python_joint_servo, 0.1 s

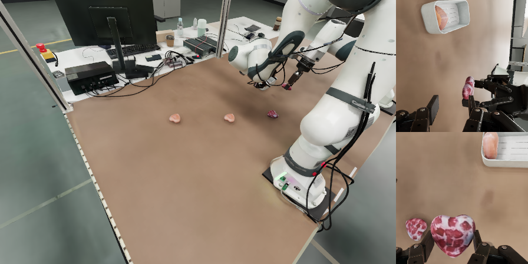R joints 37 29 26 -110 -21 152 68, 315 97 123, 9 26 -96, 15 -96 -24, 60. L joints -13 11 -5 -137 -70 116 50, 380 197 158, -28 -81 -52, -11 -51 85, 46. Camera -2 1097 673, 48 -46 -75, -63 -78 8
right.servo_j([0.652, 0.508, 0.457, -1.926, -0.369, 2.661, 1.179])
right.gripper.move(0.060)
left.servo_j([-0.227, 0.189, -0.089, -2.391, -1.219, 2.031, 0.879])
left.gripper.move(0.046)

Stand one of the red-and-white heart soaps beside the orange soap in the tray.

right.servo_j([0.681, 0.543, 0.446, -1.870, -0.390, 2.667, 1.185])
right.gripper.move(0.019)
left.servo_j([-0.195, 0.212, -0.079, -2.401, -1.252, 1.955, 0.962])
